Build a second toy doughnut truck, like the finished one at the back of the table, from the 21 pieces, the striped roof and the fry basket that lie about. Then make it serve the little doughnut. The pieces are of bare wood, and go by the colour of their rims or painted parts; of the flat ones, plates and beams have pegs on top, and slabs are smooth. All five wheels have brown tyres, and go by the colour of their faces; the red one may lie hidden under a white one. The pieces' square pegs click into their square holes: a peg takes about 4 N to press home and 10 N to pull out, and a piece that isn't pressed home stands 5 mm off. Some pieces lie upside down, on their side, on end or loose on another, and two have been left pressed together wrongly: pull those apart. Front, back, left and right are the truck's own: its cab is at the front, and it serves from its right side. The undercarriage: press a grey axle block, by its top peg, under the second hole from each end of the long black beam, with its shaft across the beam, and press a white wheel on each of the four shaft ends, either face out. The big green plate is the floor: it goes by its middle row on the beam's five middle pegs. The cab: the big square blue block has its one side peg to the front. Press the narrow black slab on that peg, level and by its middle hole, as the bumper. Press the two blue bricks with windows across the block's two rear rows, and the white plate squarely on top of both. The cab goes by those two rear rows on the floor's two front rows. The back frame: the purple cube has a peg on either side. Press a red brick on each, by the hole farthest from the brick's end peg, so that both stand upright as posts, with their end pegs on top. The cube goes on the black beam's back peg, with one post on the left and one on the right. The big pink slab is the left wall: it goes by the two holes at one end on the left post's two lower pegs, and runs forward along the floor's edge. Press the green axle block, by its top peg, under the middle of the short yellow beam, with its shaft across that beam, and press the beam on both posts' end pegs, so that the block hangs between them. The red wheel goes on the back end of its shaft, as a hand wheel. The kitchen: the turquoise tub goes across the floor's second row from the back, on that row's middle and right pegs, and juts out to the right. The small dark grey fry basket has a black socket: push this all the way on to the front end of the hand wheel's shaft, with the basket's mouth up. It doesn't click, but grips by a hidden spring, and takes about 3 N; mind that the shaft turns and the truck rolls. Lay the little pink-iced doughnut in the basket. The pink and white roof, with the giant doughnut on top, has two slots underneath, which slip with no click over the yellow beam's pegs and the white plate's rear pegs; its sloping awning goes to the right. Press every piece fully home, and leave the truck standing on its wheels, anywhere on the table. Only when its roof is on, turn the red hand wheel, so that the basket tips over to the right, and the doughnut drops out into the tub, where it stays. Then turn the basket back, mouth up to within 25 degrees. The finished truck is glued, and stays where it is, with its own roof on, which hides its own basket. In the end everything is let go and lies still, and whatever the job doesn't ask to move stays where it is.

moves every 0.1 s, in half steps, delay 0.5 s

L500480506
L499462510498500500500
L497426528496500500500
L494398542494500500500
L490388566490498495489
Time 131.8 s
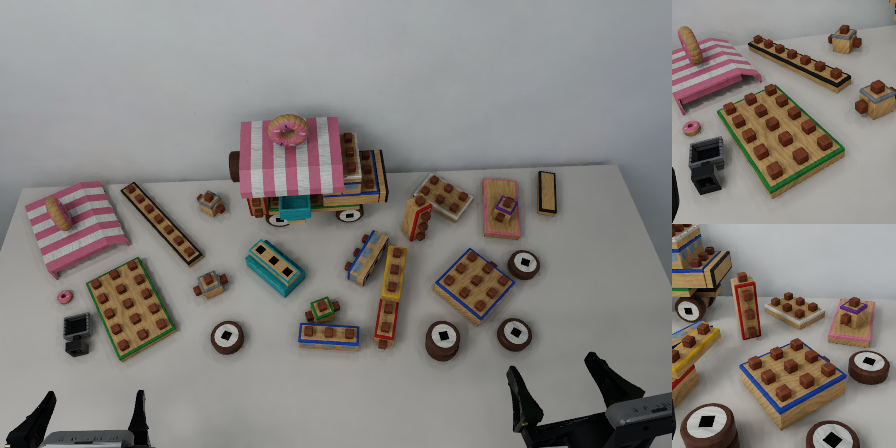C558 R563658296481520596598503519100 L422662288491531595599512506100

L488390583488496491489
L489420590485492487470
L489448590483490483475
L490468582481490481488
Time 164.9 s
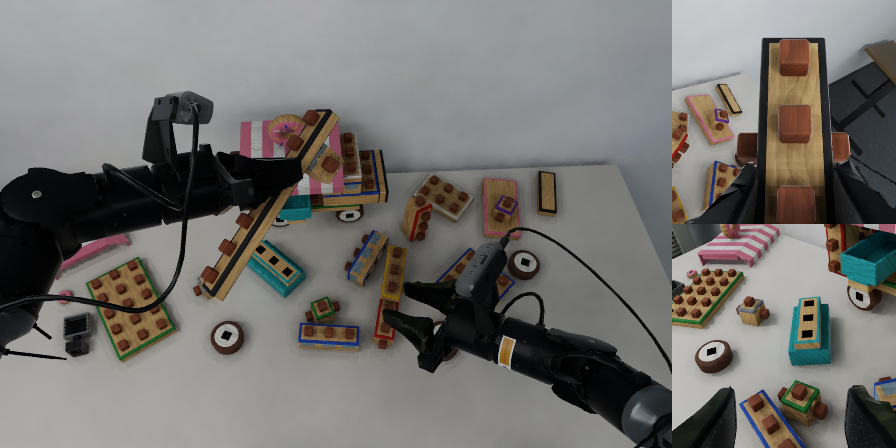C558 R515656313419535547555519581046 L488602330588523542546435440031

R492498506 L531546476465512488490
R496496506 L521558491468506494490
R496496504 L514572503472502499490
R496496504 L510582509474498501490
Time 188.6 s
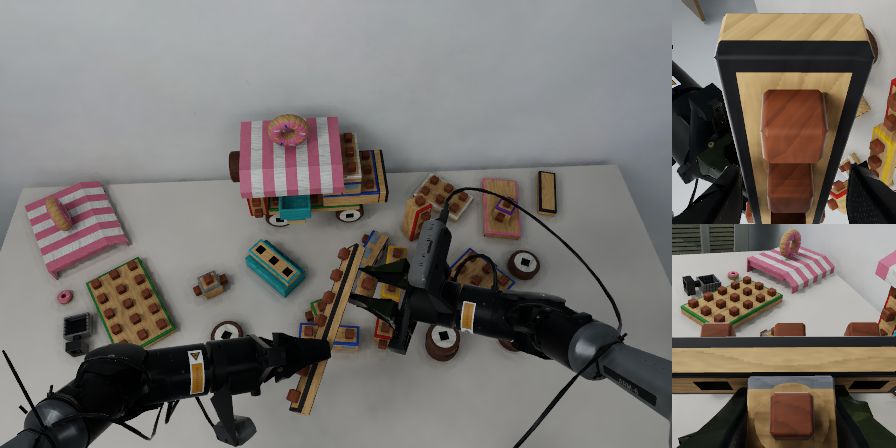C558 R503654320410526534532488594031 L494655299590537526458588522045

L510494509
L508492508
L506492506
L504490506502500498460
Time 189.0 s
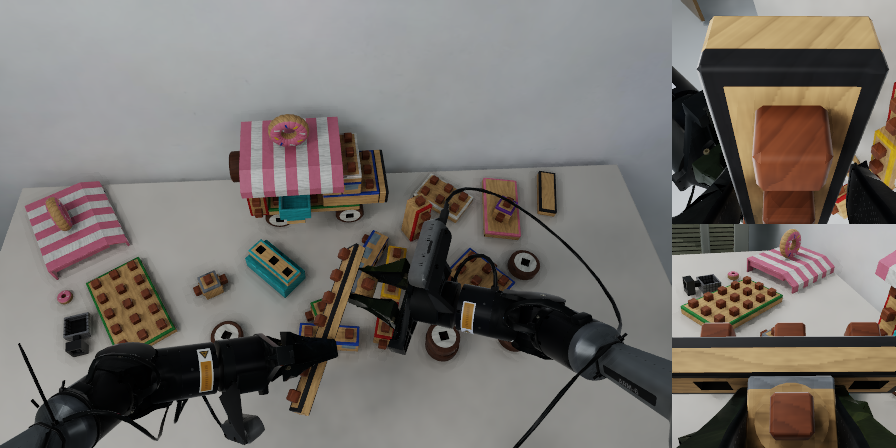C558 R503654320410526534532488594031 L496656300589537526458588521045

L504490506502500498460
L502492506502500500469
L500494506502500500469
L500494508502500500469
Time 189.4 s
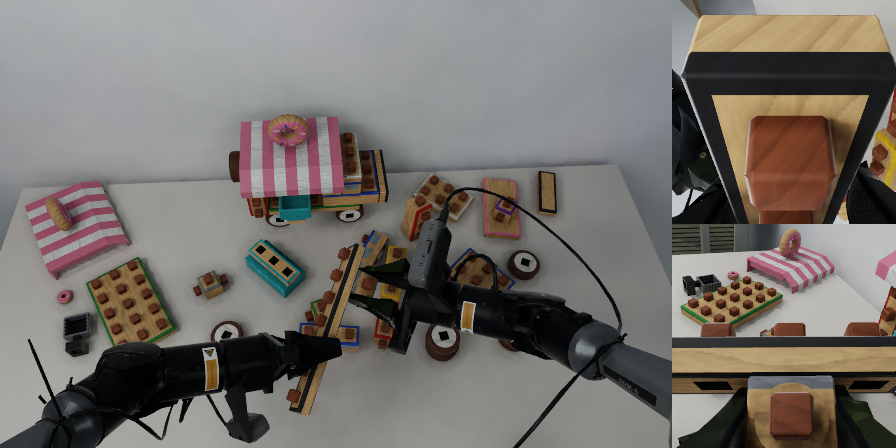C558 R503654320410526534532488594031 L497656300589537526458588521045

L502494506
L500494506
L500494506
L500492506
L500494506
L500494506
L500494506
L500492506
L500492506
L502494506
L502494506
L500494506
L500494506
L500494506
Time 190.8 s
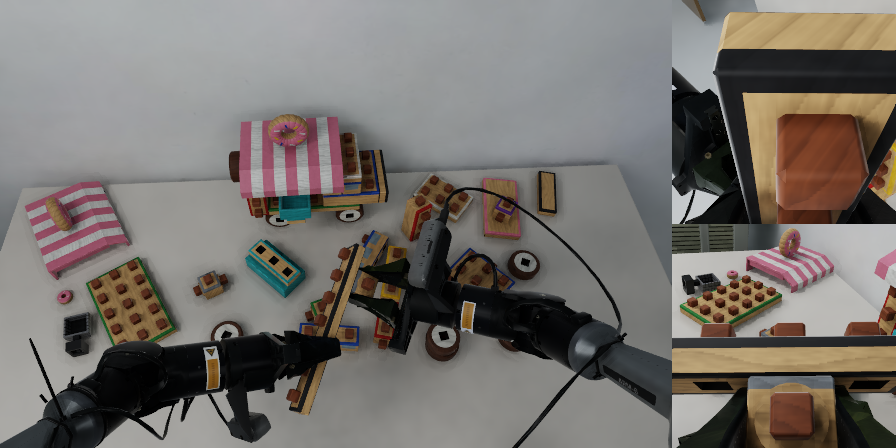C558 R503654320410526534532488594031 L497656300590536525458588522031

L502494504
L502494504
L502494504
L500494506
L500494506
L500494506
L500494506
L500494504
L502494504
L502494504
L502494504
R500500500500500500515 L500494504
R500500500500500500515 L500496504
R500500498500498500513 L500496504
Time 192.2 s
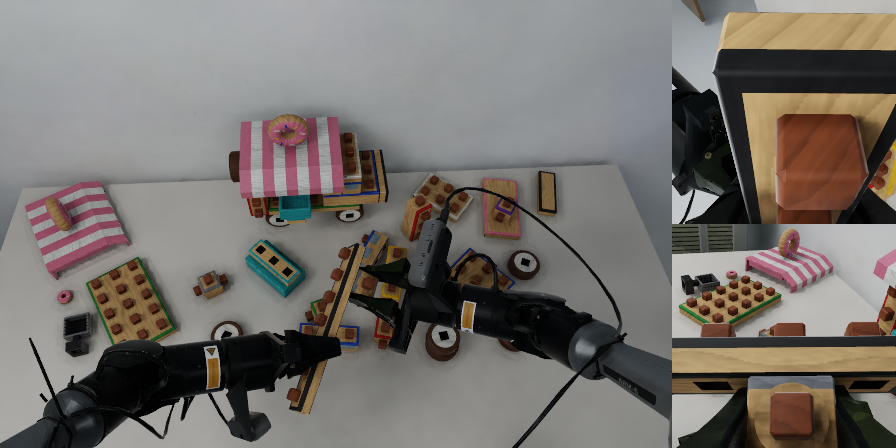C558 R503654320410526534532488594031 L497656300590537525458588522031

L502496502
L502494500
L502496500
L500494500
L500494500
L500494500
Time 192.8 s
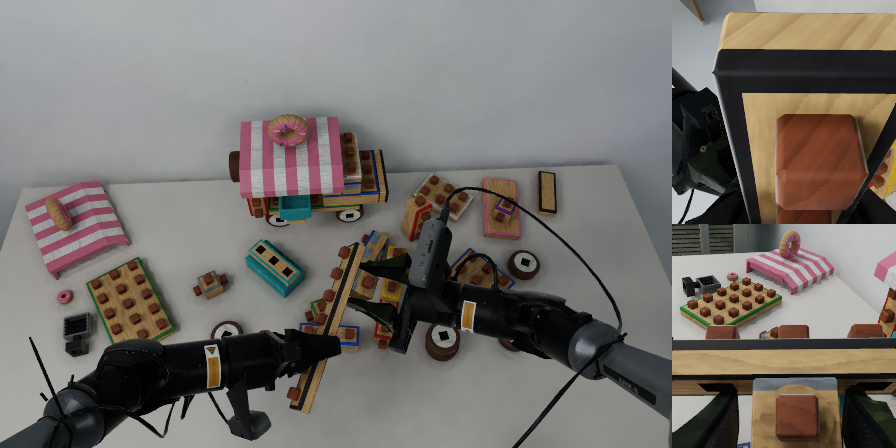C558 R503654320409526534531488594044 L497656300589537526458588522031

L502494500
R506500500 L502494500
R512500499500502500500 L502494500
R524496495 L500494500
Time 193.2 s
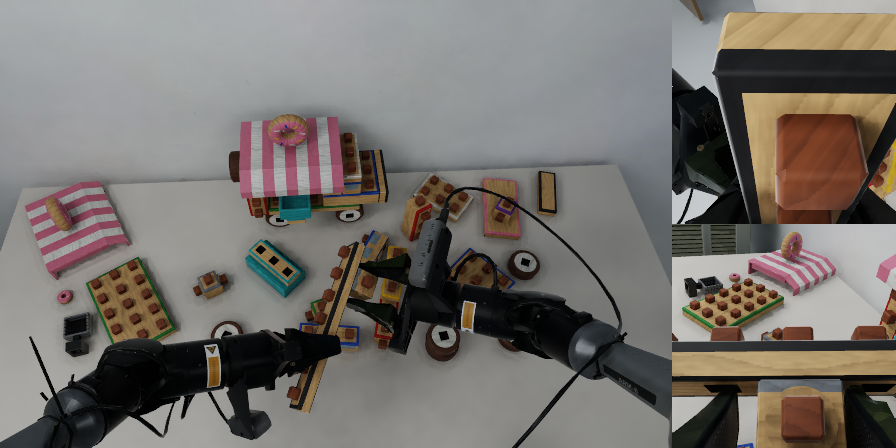C558 R503654320409526533531488594044 L497656301589537526457588522031

R533494488 L500496500
R535496484 L502496498
R531500484 L502496498
R525502485 L500496498
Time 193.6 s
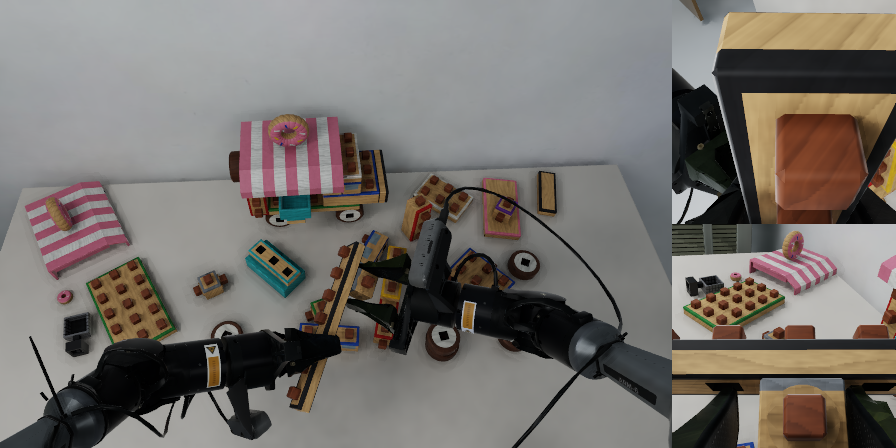C558 R503654320409526533531488594044 L497656301589537526457588522031

R519504489 L500496500
R511506491 L496482496506498498490
R506508494 L490470493514496501490
R504508494 L478444493526488501490
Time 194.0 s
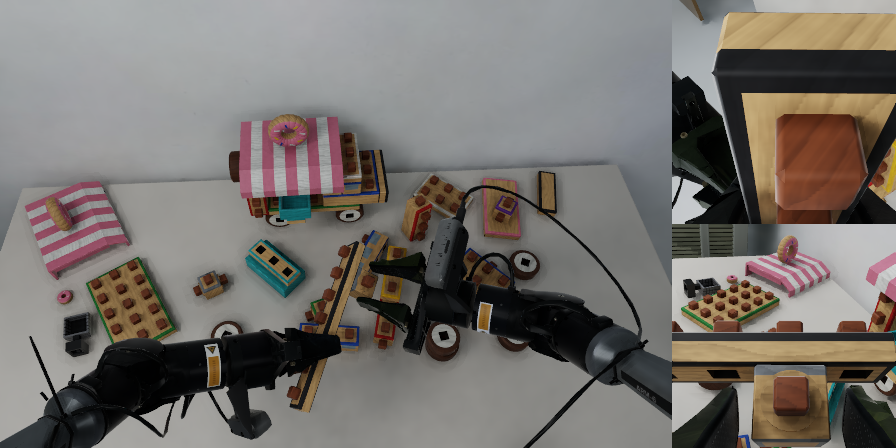C558 R508651319409525534531487594044 L497656301589537526457588522031

R504508496 L468428492534484502490
R504508496 L476446491526488501490
R502508496 L472448501526484501490
R502508496 L465444510528480503490
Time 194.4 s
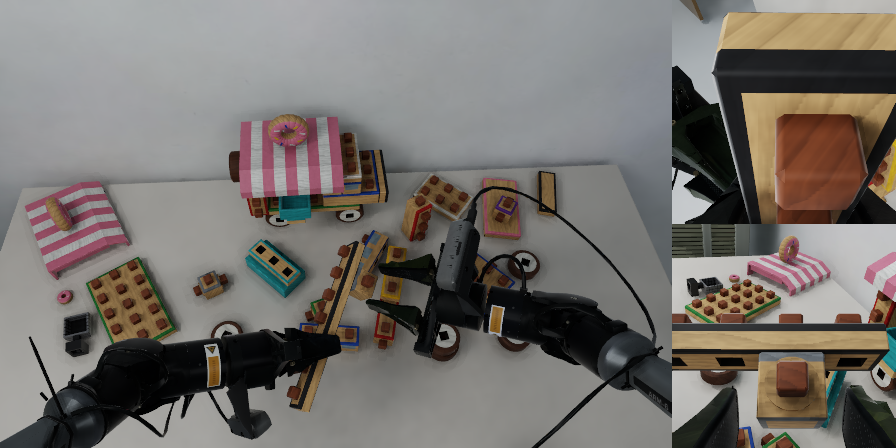C558 R510651318409525533531487594044 L497654301589536528457587523031

R502508496 L454442530532472506490
R502508496 L450444545532466506490
R502508496 L462460536522474505490
R502506496 L463468548518474505490
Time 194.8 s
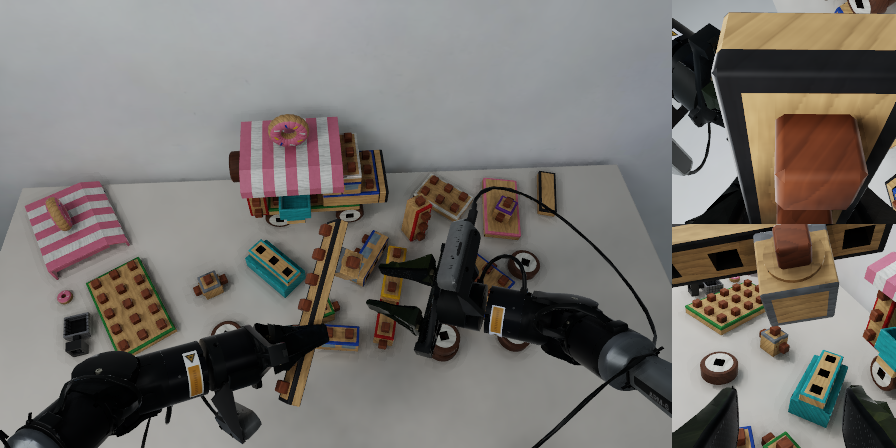C558 R510651318409525533531487594044 L492644302586532540454582534031

R502504498 L461472560514472507490
L461476560514472509490
L458484570509470511490
L458494578505470510490
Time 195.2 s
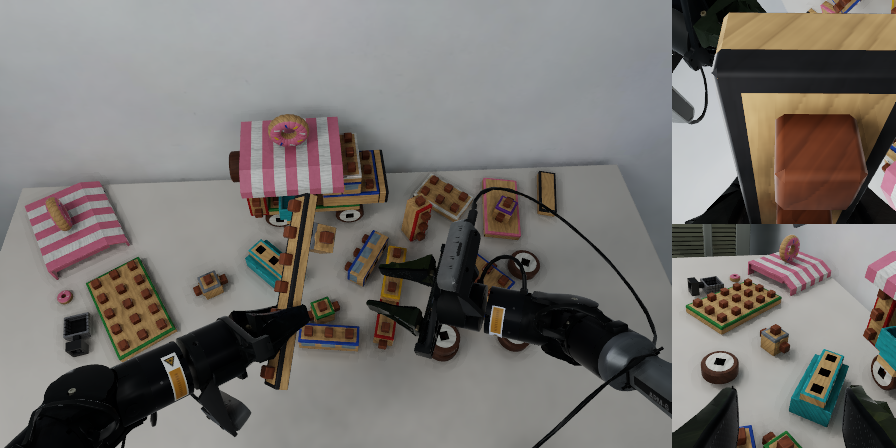C558 R510651317409525533531487594044 L485637308576529559444574537031

L458496582505470512490
L454502582503470514490
L450506579501470516490
L454508570499472514490
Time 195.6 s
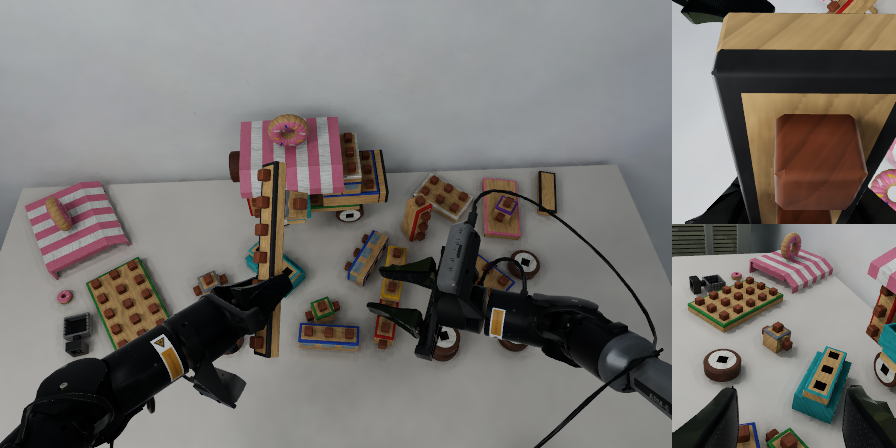C558 R510652317409525533531488594044 L479635318565528571435569532031

L443518551495470518490
L432528536491468522490
L445522521493476516490
L439526515491474518490
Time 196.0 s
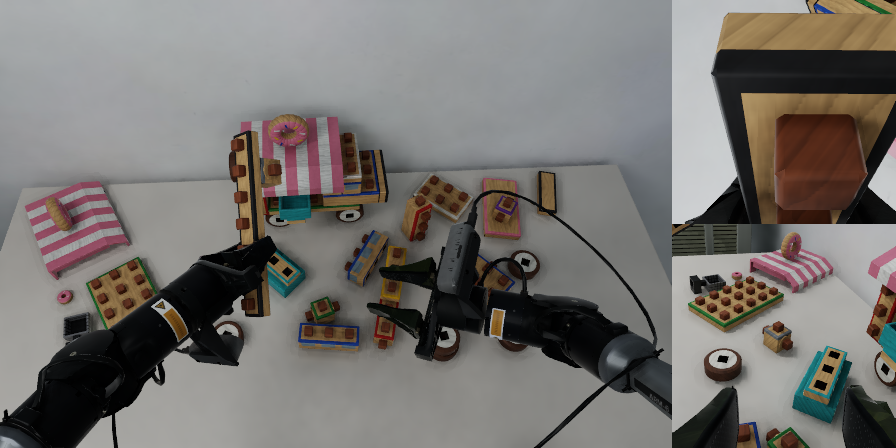C558 R510652317409525533531488594044 L473636330552532579427564522031

L433528512489472519490
L445520509491478516490
L439524509489474517490
L433526508487472521490
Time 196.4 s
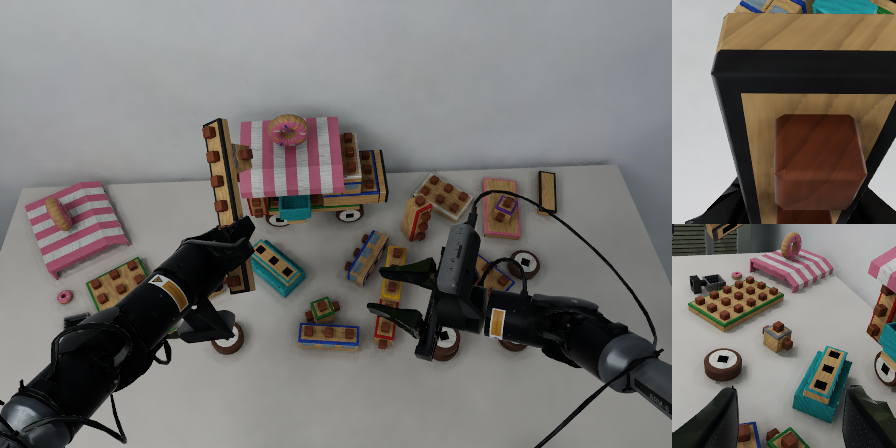C558 R510652317409525533531488594044 L464641336535541584418557506031

L433536522481470525490
L438546533475472527490
L446552527469476524490
L447556515465478524490
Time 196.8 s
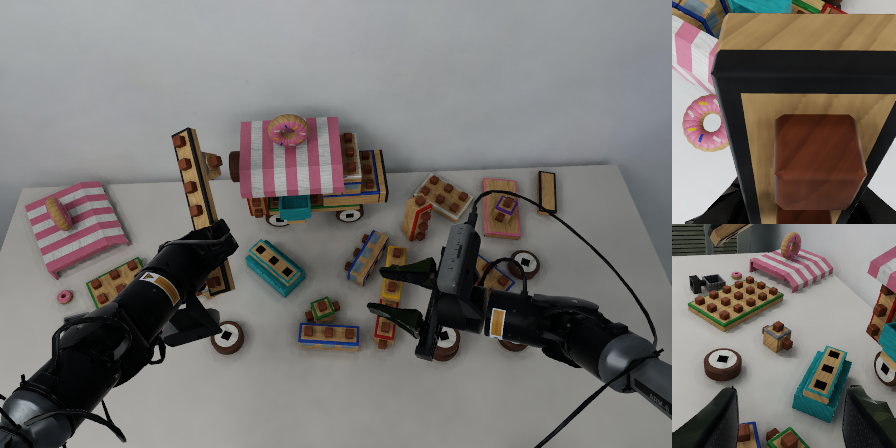C558 R510652317409525533531488594044 L455646338520549585414550491031

L448556497461480522490
L451556487461482522490
L459560486459484520490
L467564488457486518490
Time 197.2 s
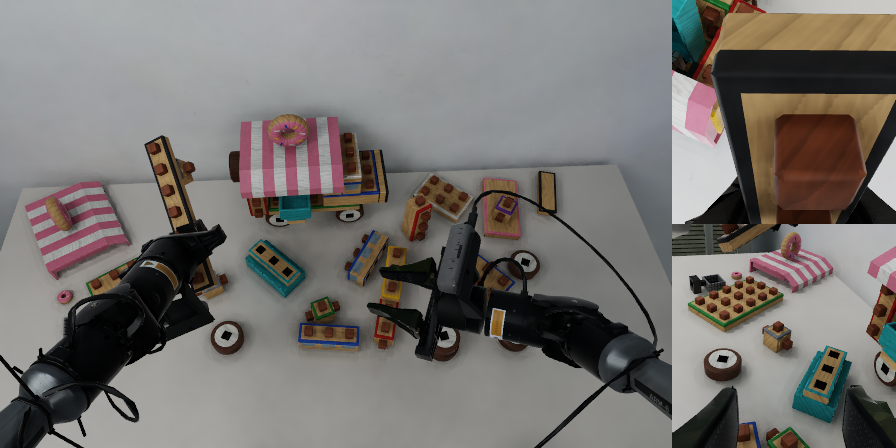C558 R510652317409525533531488594044 L444655342497564577411533469031

L483566509465494512490
L501568528474498509490
L510564541482502505490
L506542530490502503490
